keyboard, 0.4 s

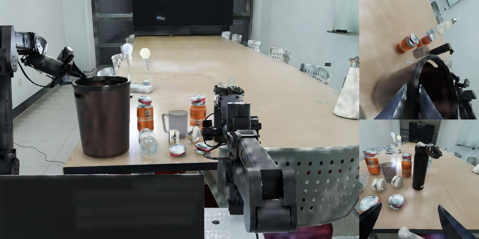R 144 353 1097, -3 13 99, 100 -6 4, 89. L -339 244 1292, 80 47 37, 59 -70 -40, 19. Camera 488, 0 29 96, 100 1 0

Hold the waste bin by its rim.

L> d1 r1 x6
